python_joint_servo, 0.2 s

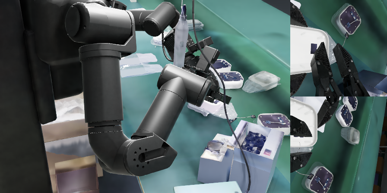R joints 15 -30 -3 -141 -50 58 -27, 452 -219 120, 82 14 -55, 17 -99 0, 34. L joints -59 16 -70 -96 42 57 -19, 442 -166 91, 13 -68 -72, -98 -18 0, 90. Camera -357 -933 754, 48 71 -51, 83 -56 0
right.servo_j([0.255, -0.532, -0.050, -2.465, -0.878, 1.006, -0.467])
right.gripper.move(0.034)
left.servo_j([-1.032, 0.287, -1.221, -1.680, 0.739, 0.993, -0.324])
left.gripper.move(0.090)

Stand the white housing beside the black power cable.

right.servo_j([0.267, -0.537, -0.035, -2.448, -0.858, 0.982, -0.453])
left.gripper.move(0.077)
